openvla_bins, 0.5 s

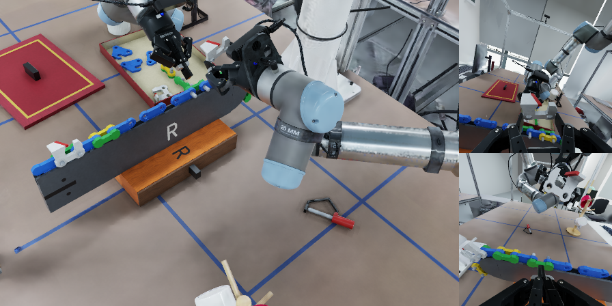R -104 -195 1084, 53 85 2, -67 43 -60, 0. L -19 -205 935, -56 -44 71, 75 -63 20, 64. Camera 904, 7 -66 -75

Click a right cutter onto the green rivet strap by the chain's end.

127 141 142 149 152 135 0 128 128 128 128 128 128 69
